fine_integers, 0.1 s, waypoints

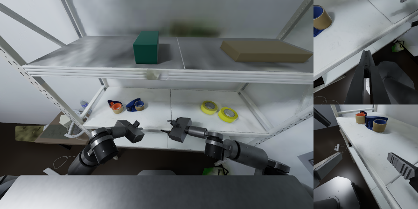R 429 -59 105, 48 73 -49, 83 -55 0, 78. L 400 101 114, 51 -40 -76, -61 -79 0, 0. Base. Camera 81 0 684, 68 0 -73, 0 -100 0
42896,-5878,10482,-20844,-11194,-12102,7792,40018,10118,11372,26098,-8869,9525,0,0,0,0

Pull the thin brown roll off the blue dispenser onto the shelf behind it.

42863,-5858,10459,-20969,-11132,-12150,7786,40021,10085,11407,26090,-8867,9531,30,1826,769,71
